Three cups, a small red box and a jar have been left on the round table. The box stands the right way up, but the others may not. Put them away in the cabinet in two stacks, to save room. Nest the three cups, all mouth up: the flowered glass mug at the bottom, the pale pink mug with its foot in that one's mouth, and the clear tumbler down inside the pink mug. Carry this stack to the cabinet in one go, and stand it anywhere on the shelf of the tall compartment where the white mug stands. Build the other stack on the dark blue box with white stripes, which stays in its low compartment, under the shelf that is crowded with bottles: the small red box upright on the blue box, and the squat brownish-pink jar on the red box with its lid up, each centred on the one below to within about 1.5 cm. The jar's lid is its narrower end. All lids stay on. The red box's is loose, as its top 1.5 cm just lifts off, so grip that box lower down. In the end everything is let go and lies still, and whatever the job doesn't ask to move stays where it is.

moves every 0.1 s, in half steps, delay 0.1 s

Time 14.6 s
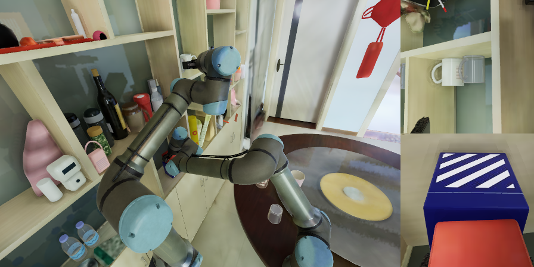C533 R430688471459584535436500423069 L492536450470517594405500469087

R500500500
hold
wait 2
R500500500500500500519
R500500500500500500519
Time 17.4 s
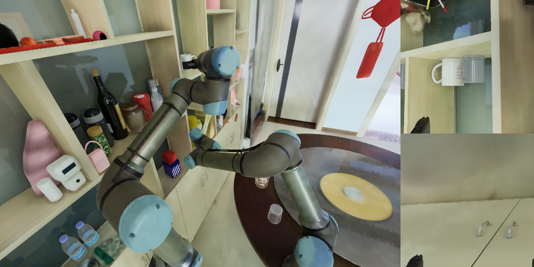C533 R503709492524589538449545426087 L492536450470517594405500469087

R737576560482492423500
R709564551482494434500
R701550539478492434500
R725544533467488428500
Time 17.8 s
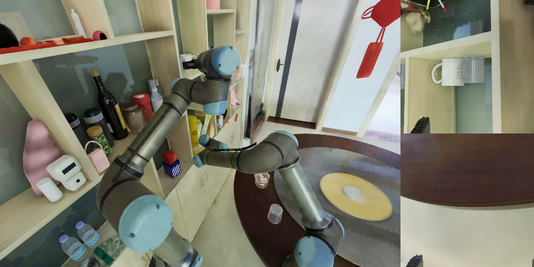C533 R536719500555578531471553420087 L492536450470517594405500469087

R792552538451482406500
R759534528445482414500
R723526522445482425500
R686520517446484436500
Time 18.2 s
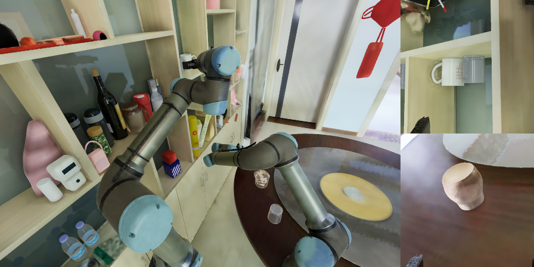C533 R581727506585548520503533406087 L492536450470517594405500469087

R644518513454486450500
R605514509463490465500
R562510507476494479500
R530506502489498491500
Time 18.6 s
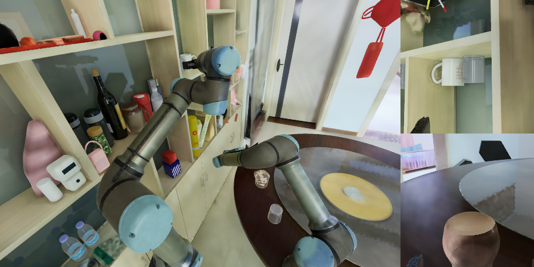C533 R608730508595525517518501402087 L492536450470517594405500469087

R508502501
hold
hold
hold
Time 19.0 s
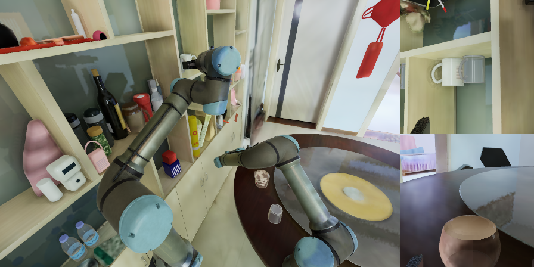C533 R609730508595524517518500402087 L492536450470517594405500469087

R506500507
R512502514
R522504514
R527508509
R530510506
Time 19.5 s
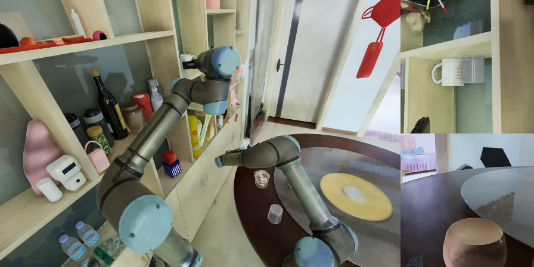C533 R612730510595524517518500402087 L492536450470517594405500469087

R530510506
R533510505
R533510505
R524510504
